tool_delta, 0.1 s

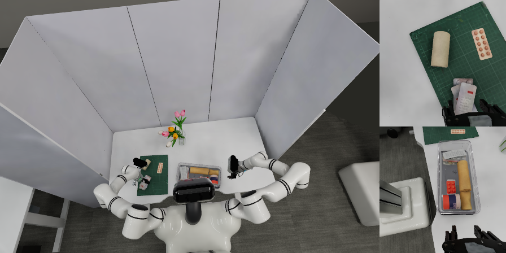R 229 1300 397, -34 94 5, 12 -1 99, 41. L -362 1423 383, 3 100 9, 94 0 -35, 60. Camera 1469, -2 86 50, 100 2 0

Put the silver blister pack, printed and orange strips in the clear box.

R500500500500500500499 L500500504499501501501
